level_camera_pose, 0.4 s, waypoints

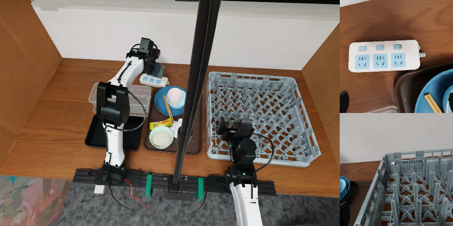R 287 722 415, 4 7 100, 99 10 -4, 93. L -78 725 716, 19 82 54, 94 0 -33, 91. Camera 903, 1 85 53, 100 -1 0
R572681354504507600599510496093 L480681429519582554594500467091

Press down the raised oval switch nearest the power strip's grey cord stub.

L480681429519582554594500467093
